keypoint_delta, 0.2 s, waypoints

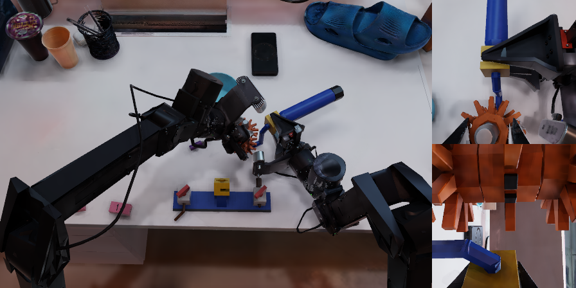R 111 753 442, -49 2 87, -2 -100 1, 34. L 42 705 403, 62 71 33, 49 -1 -87, 30. Camera 843, -2 89 46, 100 3 0

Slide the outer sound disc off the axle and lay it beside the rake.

R500499500501487502502509501 L498452500495498511506498490
